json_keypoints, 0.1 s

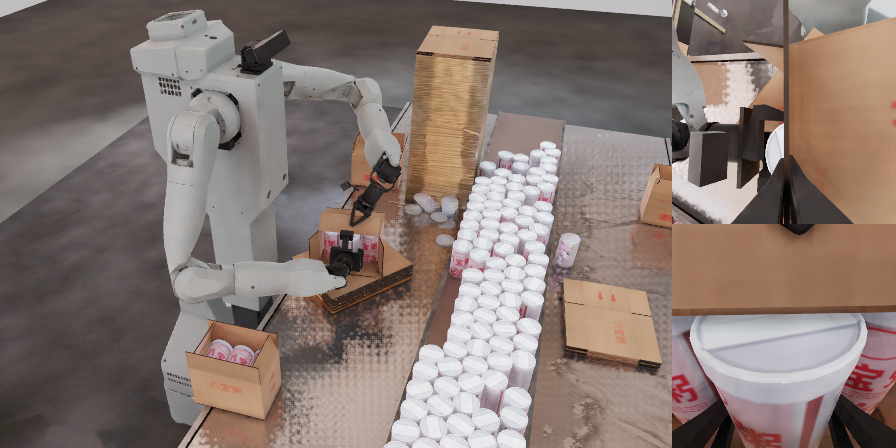R 375 43 122, -14 96 -24, 99 14 -1, 63. L 378 56 228, -43 -45 -78, -15 89 -43, 3. Camera 889 -1514 1353, -28 78 -56, 94 34 0
{"right": {"points": [391.4, -72.5, 151.0, 333.7, 37.0, 122.7, 415.9, 48.7, 122.2]}, "left": {"points": [430.0, 110.2, 322.3, 376.5, 66.8, 223.4, 380.0, 46.1, 233.3]}}

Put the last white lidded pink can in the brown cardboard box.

{"right": {"points": [387.5, -52.8, 151.5, 336.2, 57.2, 122.8, 403.8, 67.4, 122.3]}, "left": {"points": [430.1, 110.2, 322.6, 376.9, 65.3, 224.3, 379.8, 47.5, 232.9]}}
